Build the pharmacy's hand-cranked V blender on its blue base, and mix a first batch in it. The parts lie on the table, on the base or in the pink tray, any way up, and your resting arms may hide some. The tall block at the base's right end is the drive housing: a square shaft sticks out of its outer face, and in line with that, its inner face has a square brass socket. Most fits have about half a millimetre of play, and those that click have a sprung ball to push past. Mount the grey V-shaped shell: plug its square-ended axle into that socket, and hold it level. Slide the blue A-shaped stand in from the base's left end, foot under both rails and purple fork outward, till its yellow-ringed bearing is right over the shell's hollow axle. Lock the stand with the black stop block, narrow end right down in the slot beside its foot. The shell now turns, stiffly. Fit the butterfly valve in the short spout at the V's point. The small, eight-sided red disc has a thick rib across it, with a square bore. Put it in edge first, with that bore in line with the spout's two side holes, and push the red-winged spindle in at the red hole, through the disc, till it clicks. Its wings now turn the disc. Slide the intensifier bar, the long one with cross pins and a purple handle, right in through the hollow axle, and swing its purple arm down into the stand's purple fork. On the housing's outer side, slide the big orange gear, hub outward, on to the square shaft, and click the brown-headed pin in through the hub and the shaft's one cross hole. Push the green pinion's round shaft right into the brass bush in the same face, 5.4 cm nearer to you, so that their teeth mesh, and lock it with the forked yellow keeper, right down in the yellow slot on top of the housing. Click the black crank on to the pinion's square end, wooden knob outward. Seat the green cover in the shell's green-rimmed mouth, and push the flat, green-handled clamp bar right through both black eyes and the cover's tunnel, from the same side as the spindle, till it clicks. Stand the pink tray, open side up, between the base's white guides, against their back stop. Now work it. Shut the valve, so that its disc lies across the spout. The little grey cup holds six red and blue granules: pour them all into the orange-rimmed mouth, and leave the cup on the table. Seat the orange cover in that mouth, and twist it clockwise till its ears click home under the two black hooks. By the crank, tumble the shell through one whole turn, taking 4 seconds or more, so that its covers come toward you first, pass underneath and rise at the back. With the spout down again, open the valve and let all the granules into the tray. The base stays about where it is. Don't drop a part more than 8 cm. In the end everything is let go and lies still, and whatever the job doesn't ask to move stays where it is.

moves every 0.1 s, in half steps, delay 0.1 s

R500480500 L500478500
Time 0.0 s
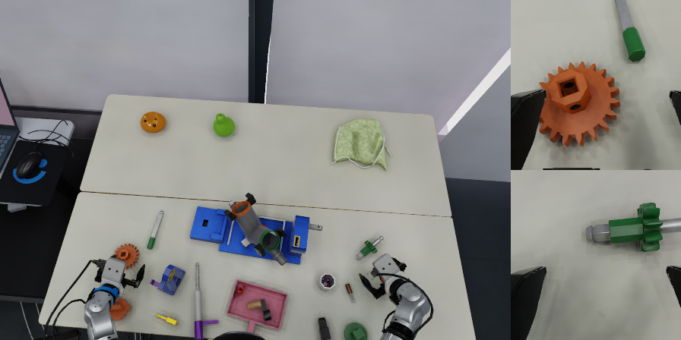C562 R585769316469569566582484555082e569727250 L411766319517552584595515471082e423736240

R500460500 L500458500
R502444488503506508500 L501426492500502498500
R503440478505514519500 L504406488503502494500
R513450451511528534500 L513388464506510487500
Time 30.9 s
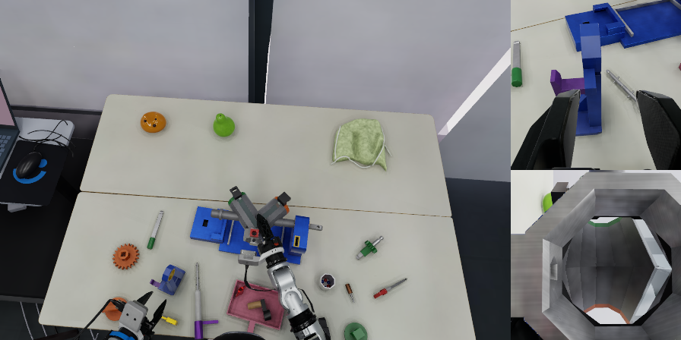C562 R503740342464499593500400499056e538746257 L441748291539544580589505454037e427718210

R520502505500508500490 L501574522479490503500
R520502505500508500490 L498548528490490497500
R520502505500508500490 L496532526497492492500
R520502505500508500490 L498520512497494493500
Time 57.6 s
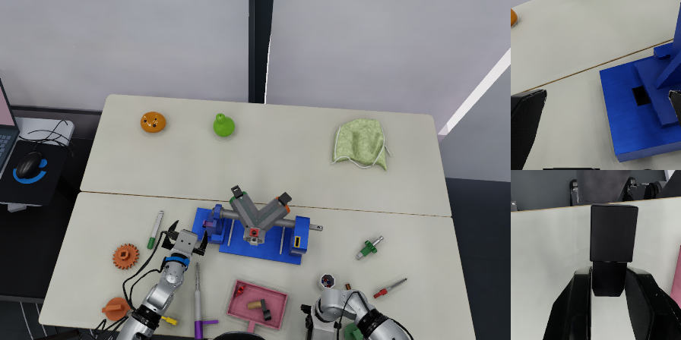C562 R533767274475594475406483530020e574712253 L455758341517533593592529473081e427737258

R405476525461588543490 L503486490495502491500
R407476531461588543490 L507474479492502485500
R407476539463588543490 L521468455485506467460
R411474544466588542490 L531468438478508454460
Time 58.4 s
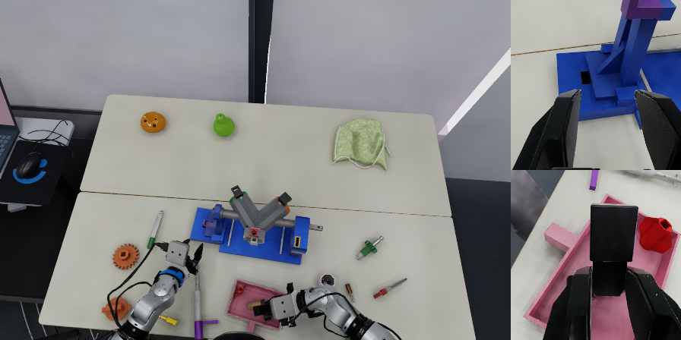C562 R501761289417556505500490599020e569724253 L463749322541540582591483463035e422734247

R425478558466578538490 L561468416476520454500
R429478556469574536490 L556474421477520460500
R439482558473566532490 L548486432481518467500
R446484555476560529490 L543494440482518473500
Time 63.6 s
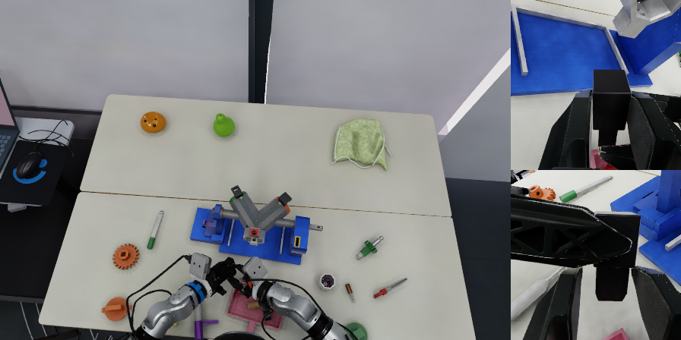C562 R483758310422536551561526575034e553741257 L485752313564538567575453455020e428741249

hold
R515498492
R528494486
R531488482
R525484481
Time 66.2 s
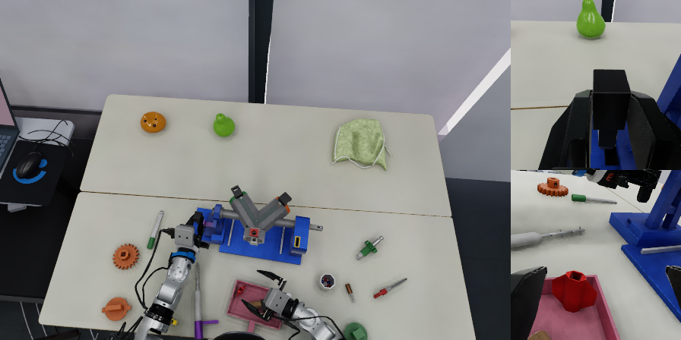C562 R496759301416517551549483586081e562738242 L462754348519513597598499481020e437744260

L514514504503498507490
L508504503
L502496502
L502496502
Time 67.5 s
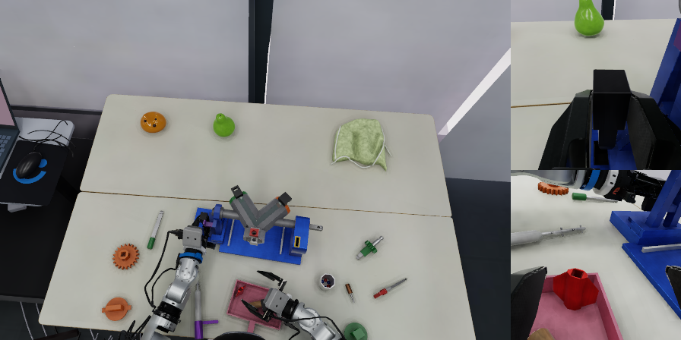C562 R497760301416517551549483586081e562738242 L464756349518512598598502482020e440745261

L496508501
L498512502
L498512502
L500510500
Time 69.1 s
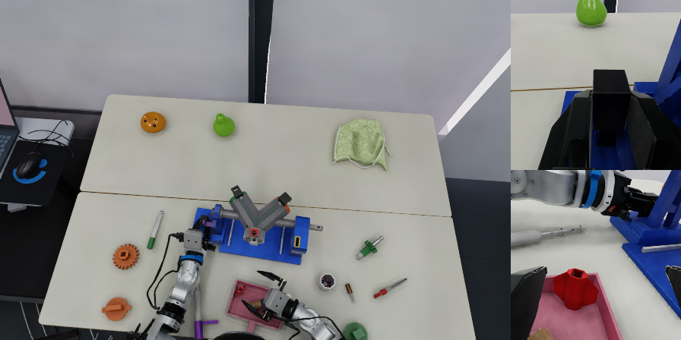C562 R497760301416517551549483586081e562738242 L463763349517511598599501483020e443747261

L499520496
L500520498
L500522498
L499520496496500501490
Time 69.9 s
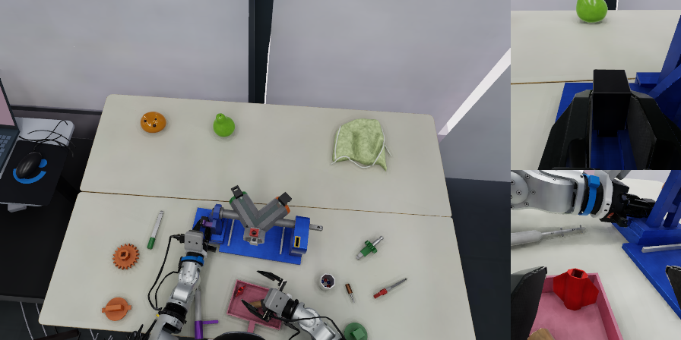C562 R497760301416517551549483586081e562738242 L463765349517511598599501483020e444747262

L499522492492500501490
L499522492492500501490
L499522492492502501490
L499522492492502501490
L499522492492500501490
L497520493494500501490
L497520493493500503490
L499518494493500503490
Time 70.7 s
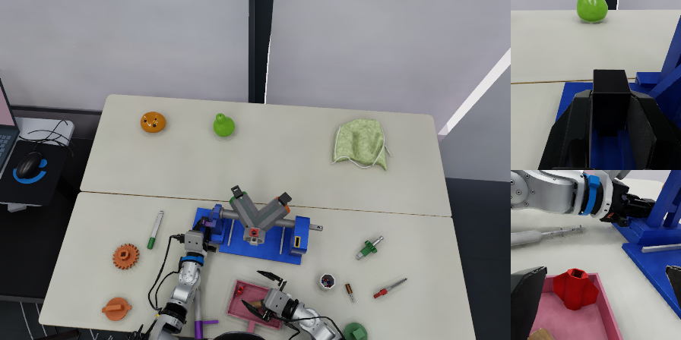C562 R497760301416517551549483586081e562738242 L463765349516511598599501483020e444747262

L498508498496500501514
L500498500500500500506
L500480488502500498500
L504458474505502497500
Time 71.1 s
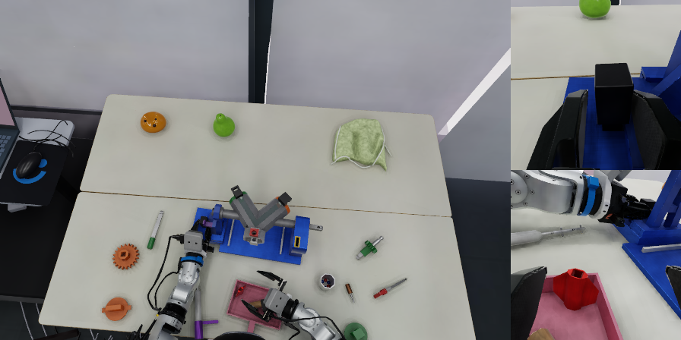C562 R497760301416517551549483586081e562738242 L463766348516513598599502484026e442747260

L488432470505504497500
L473408476507504495500
L468390485500512498500
L473380490492518501500
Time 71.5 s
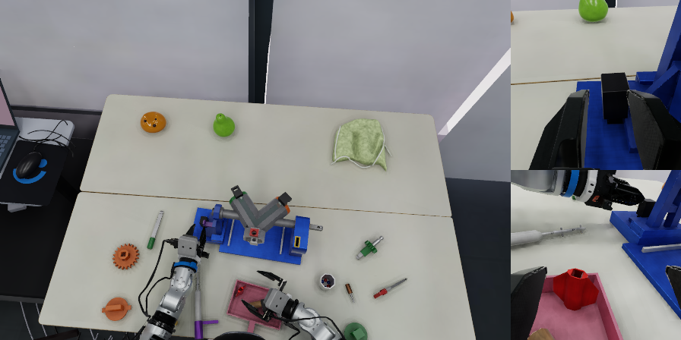C562 R497760301416517551549483586081e562738242 L458757342519515597598504480025e434743256

L495384489483526504500
L518394484479530505500
L539402481477532507500
L546410478474532510500
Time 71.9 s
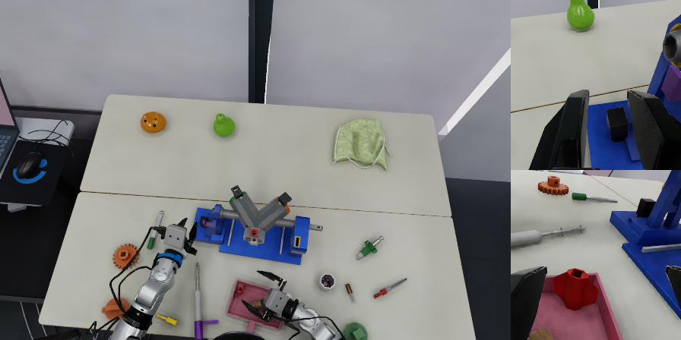C562 R497760301416517551549483586081e562738242 L460738340535532588592507462025e424730262

L556424476472530512475
L561434472470530512475
L565450471470528512488
L565462471468528514500
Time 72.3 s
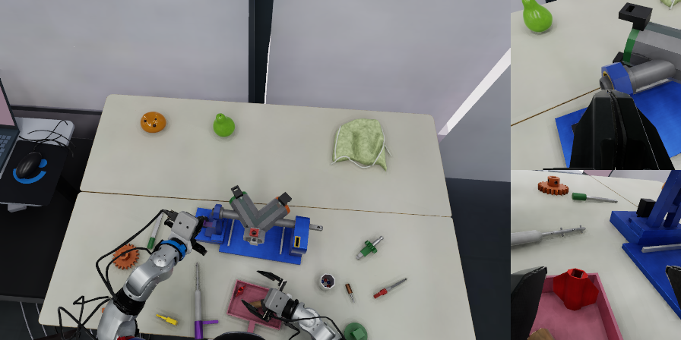C562 R497760301416517551549483586081e562738242 L470727336546546576583507445000e425720272

L575472472468528514500
L585478472468528514500
L589492472470526512500
L589502474474522510500
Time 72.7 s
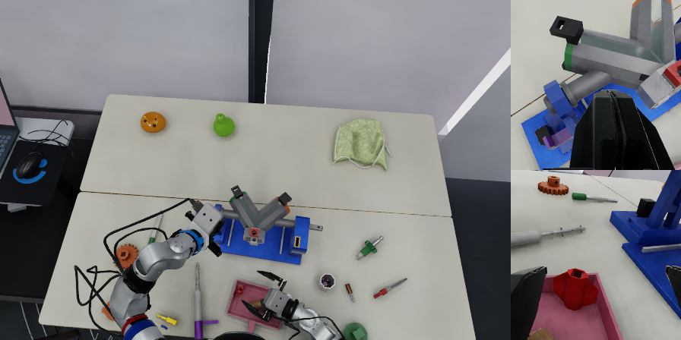C562 R497760301416517551549483586081e562738242 L485722331552563558571505430000e434711283

L577510483481516505500
L570514488488512502500e539480522
L553512496496506499500e525488512
L547506499
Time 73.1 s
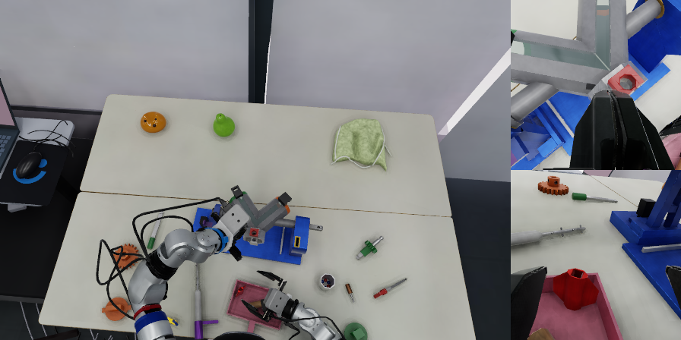C562 R497760301416517551549483586081e562738242 L497727328552571546564502424000e442708288

L532496501501500494500
L520484503501500492500
L509480505501498492500
L509476505503498490500
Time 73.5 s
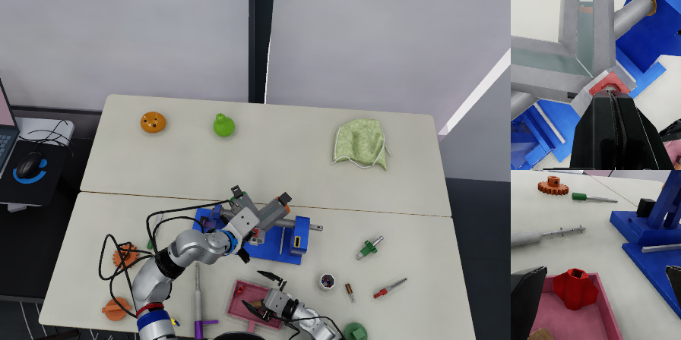C562 R497760301416517551549483586081e562738242 L499730327552572545564502423000e444707289

L509476505505500493500
L509476505503500492500
L507480505503500492500
L503486505503498494500
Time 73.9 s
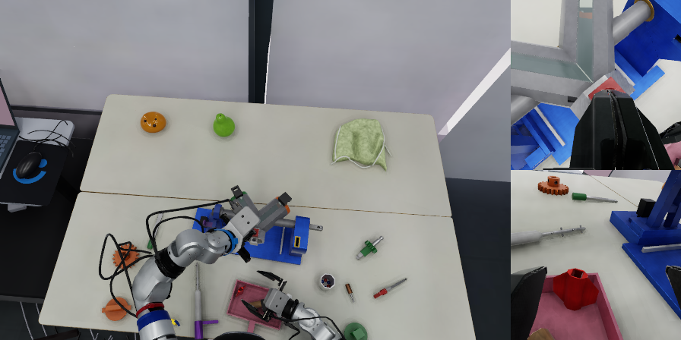C562 R497760301416517551549483586081e562738242 L500728328553571546564501423000e444707289

L502492502
hold
hold
hold
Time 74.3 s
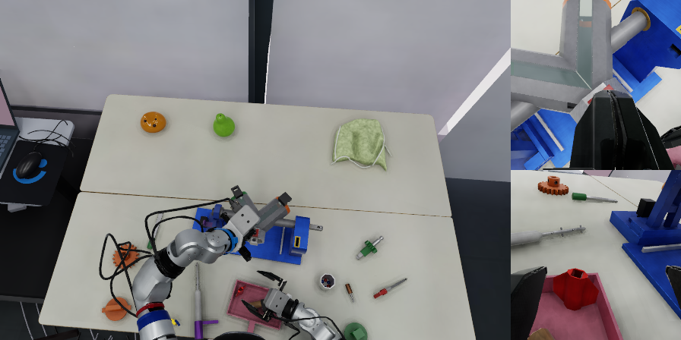C562 R497760301416517551549483586081e562738242 L501727328555569547564501423000e444707289

hold
L500510500
L500520498
L500520500
L500516502
L499518496505500497500
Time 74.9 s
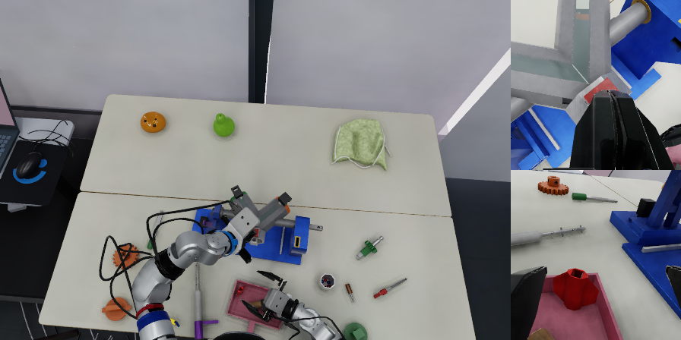C562 R497760301416517551549483586081e562738242 L501730328555570547565500424000e443710289

L498526488507500495500
L499516490507500495500
L501504496506502499500
hold
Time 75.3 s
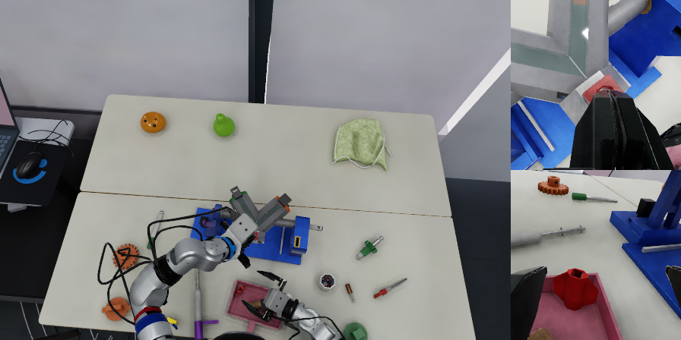C562 R497760301416517551549483586081e562738242 L500733326557567548564500423000e441713287

hold
hold
hold
hold
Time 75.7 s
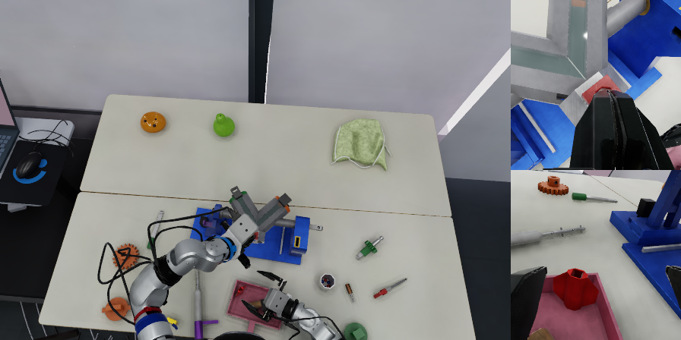C562 R497760301416517551549483586081e562738242 L501733326557567548564501423000e441713287

hold
hold
hold
L500480502
L500458502
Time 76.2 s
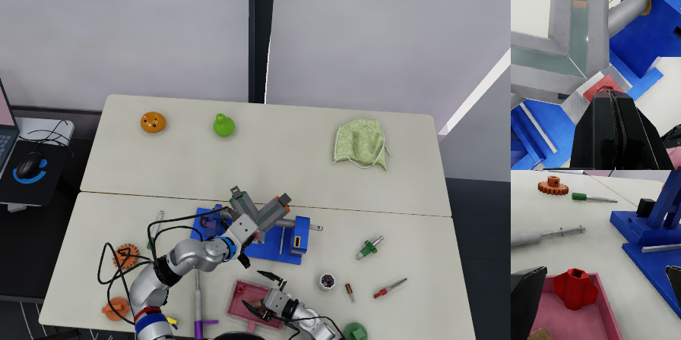C562 R497760301416517551549483586081e562738242 L500732326557567549564502423000e441712287

L490440511503498496500
L483434518503496490500
L474470498508494487500
L470504473512494486500
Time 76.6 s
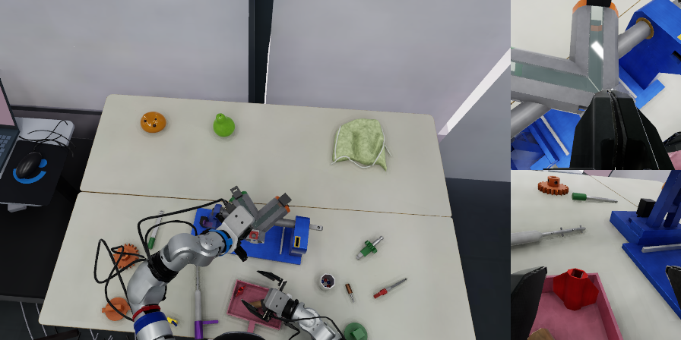C562 R497760301416517551549483586081e562738242 L497723329557563552567502425000e438710286

L473532448514496486523
L481532439518498484523
L485536439516500484517
L484536445518498486500
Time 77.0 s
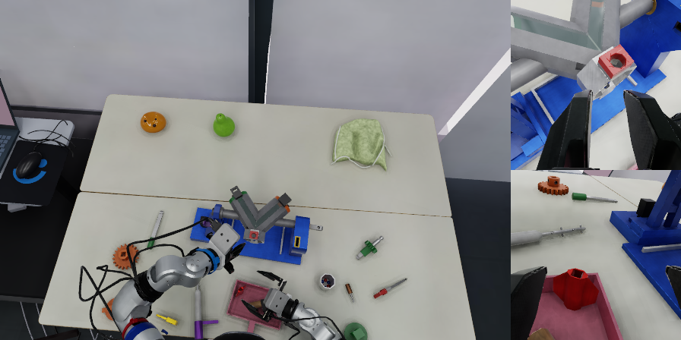C562 R497760301416517551549483586081e562738242 L491733319560556557569500428023e429719277

L485532453518498488500
L487534452518498490500
L486536456516498490500
L486536456515498492500
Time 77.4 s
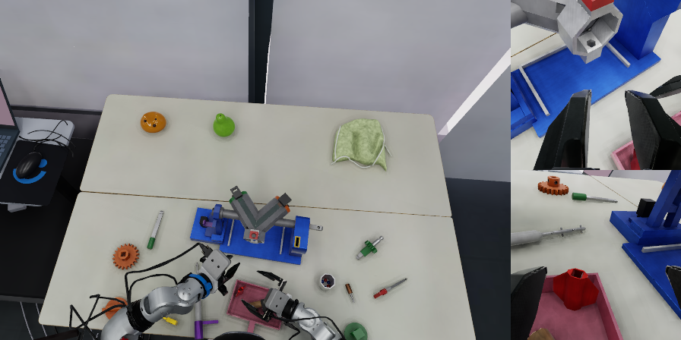C562 R497760301416517551549483586081e562738242 L488742309561549562571500430023e423728262

L488534460515498492500
L492534458513500494500
L494536461513500494500
L496538457511502494500
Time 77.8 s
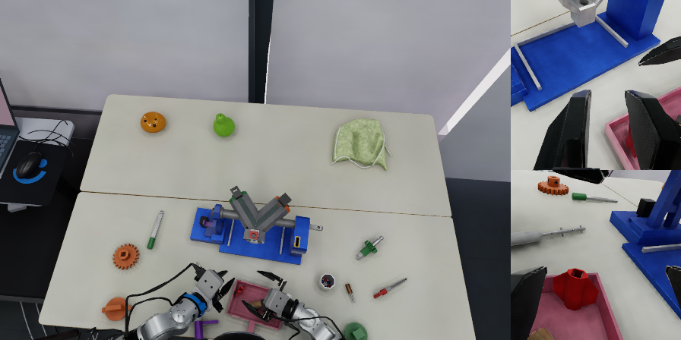C562 R497760301416517551549483586081e562738242 L484750303561544566573502432023e421732247

L497546451509502493500
L498552447507502493500
L500554447505502493500
L503552450505502495500
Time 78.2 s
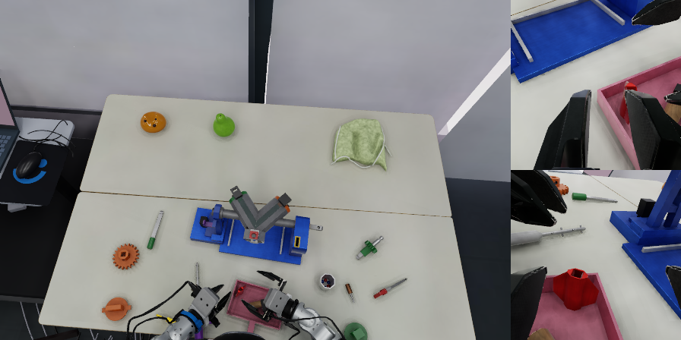C562 R497760301416517551549483586081e562738242 L481759295561540569574503433023e422732234

L506544456503504494500
L508538459
L509524469
L511512477
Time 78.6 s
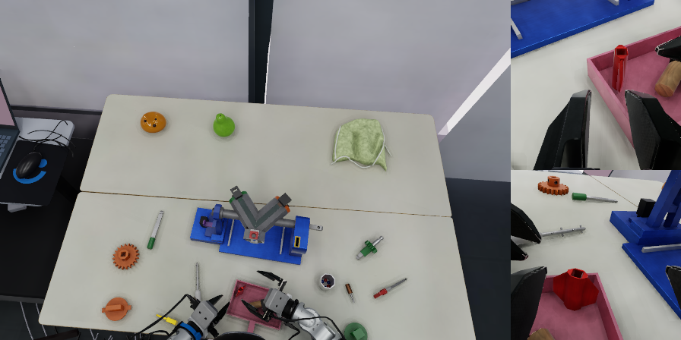C562 R497760301416517551549483586081e562738242 L481765291562537570574505432023e423732228

L511506481494502497500
L510504483495502495500
L510504483495500495500
L510502483495502495500
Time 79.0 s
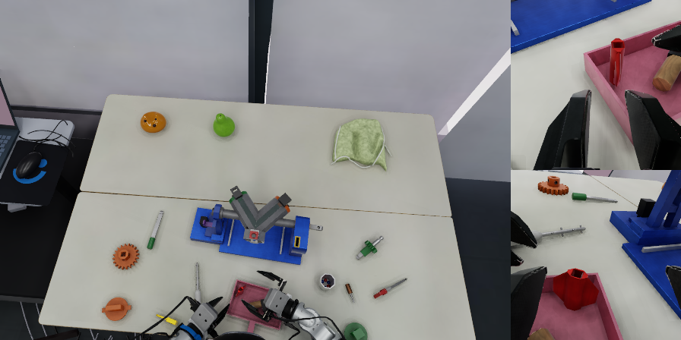C562 R497760301416517551549483586081e562738242 L481766290562537569573504432023e423732227

L508502487e498496502
L507500493
L505500495
hold
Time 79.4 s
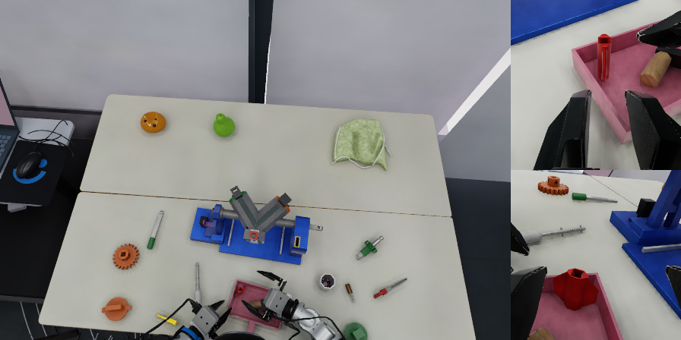C562 R497760301416517551549483586081e562738242 L482766288564537568572503431023e423732227

hold
hold
hold
L512506514498496500500
L524514528498494500500
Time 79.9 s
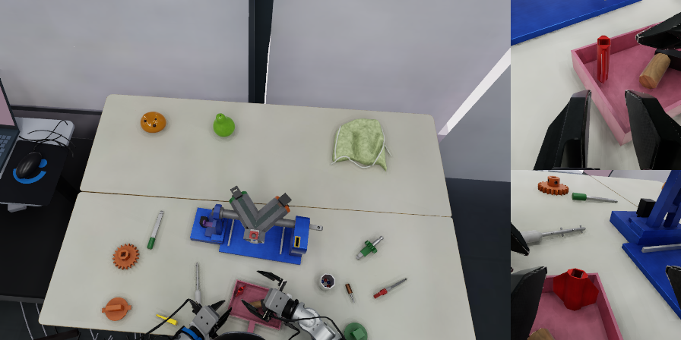C562 R497760301416517551549483586081e562738242 L483766289563536568573502431023e424733228

L528520530498494502500
L523528524495498503500
L516524516
L512520514
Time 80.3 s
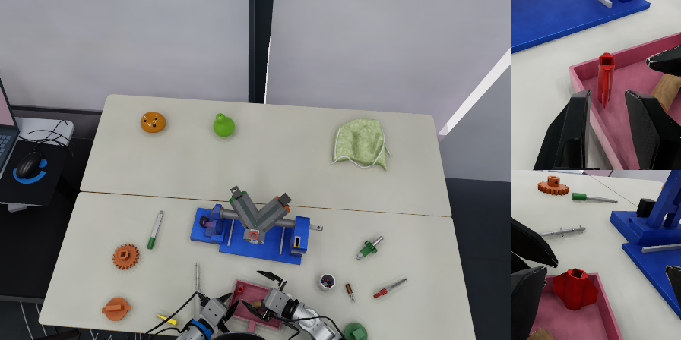C562 R497760301416517551549483586081e562738242 L488768294562536570574501433023e427739232

L505514507
L502508502
L500504500500500502478
L500502500500500502478
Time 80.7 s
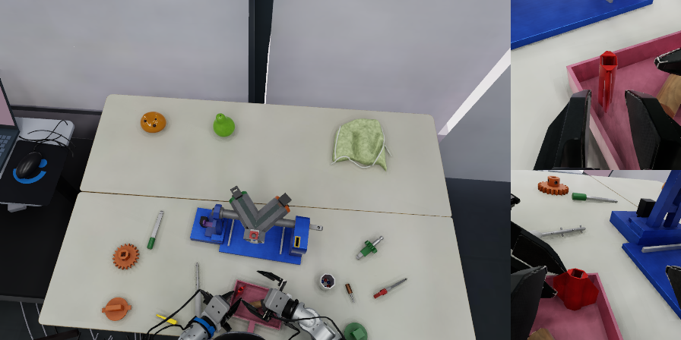C562 R497760301416517551549483586081e562738242 L489769295562537569574501433012e428740233

L500502500500500502489
hold
hold
hold
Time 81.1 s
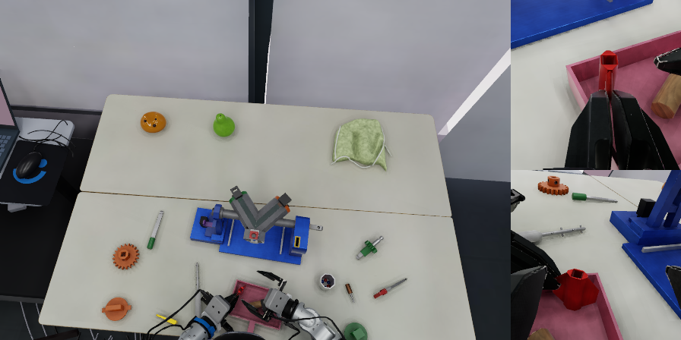C562 R497760301416517551549483586081e563737242 L489769295562537569574501433003e428740233

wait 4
R516486502507500497500 L500480500
R534472505513500494500 L500460500
R555448508523498491500 L505432511503492496498
R567432512530498490500 L511416522505482495498
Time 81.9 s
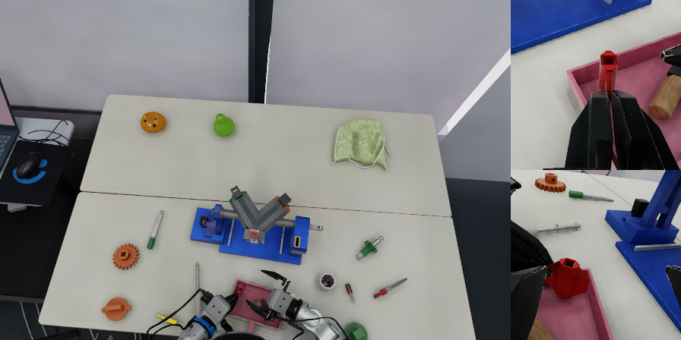C562 R502757302417518552547476585081e566734241 L489765295560538570575503434003e429741234

R579418515534496489500 L516418531507474493498
R583408516538496489500 L517428533507470493498
R581410516538496491500 L515446533507468495498
R576416517536498491500 L516458529505470497498
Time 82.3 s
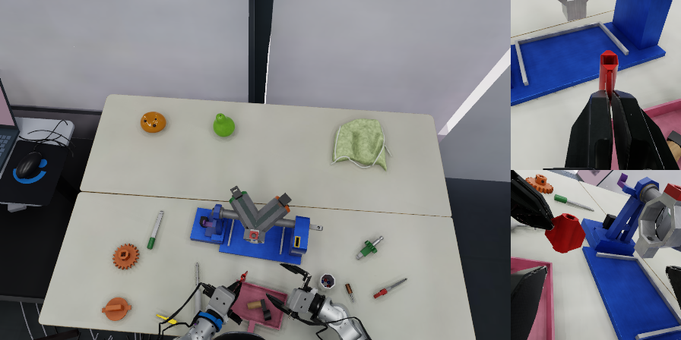C562 R515743303416515553542456579081e572724239 L492751302548531582586503449003e436747240

R566430518529500492500 L520464531505468497498
R560438517525500492500 L523460538507462495498
R549450513521500495500 L525470540507462495498e584518549
R543458512517502496500 L518484541506462499498e569508540
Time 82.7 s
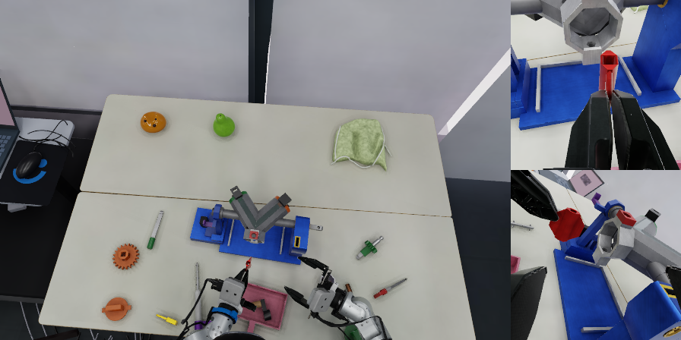C562 R525734305416511553538442572081e574718238 L496743309530525592595500468003e450752247

R529472510510502499500 L514502530506472499498
R519482509506502499500 L513510522505480497498
R511490508 L506510511504490499498
R509490507 L505500507503496496498
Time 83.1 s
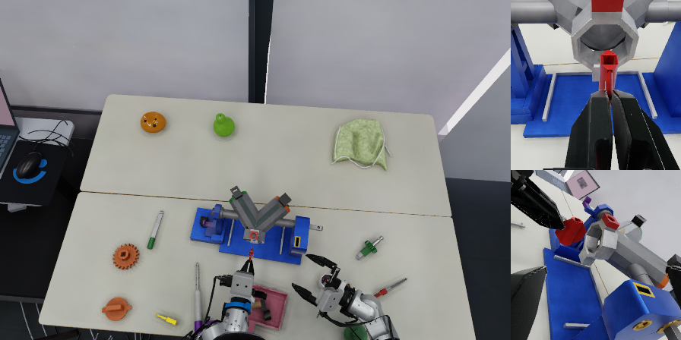C562 R527731305416510553537440571081e575717238 L497745314517524596598502482003e456753250

R509492507 L506494501
R509492507 L504494501
R507494505 L506494501
R504496503 L504494501
